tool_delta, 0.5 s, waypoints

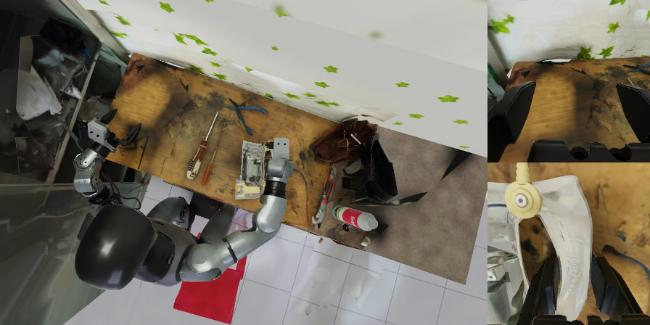R 116 911 60, 0 99 16, 100 1 -9, 27. L -355 773 186, 49 28 83, 86 -3 -50, 82. Camera 940, 0 100 7, 100 0 0

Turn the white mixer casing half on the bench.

R510487500505500463473 L500500500
